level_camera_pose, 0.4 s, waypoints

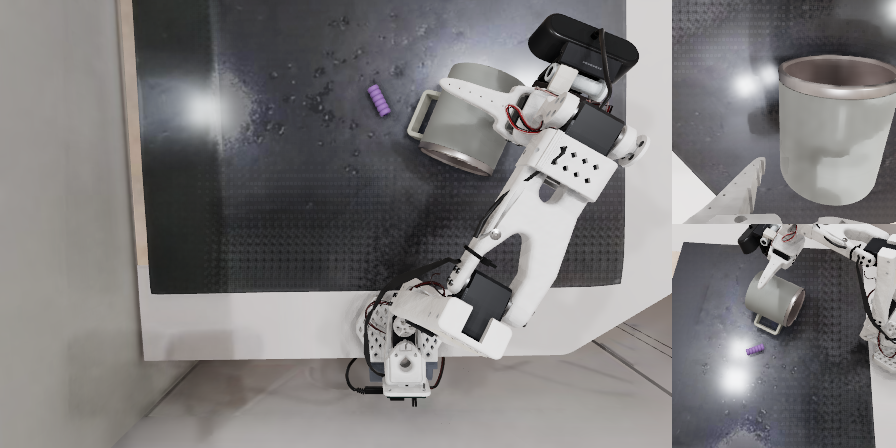R 151 472 67, 6 99 15, -92 -1 40, 114. Camera 563, -8 99 -8, 100 8 0
R538618267506599515408499540114

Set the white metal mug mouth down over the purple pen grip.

R538618270503599511408499539115
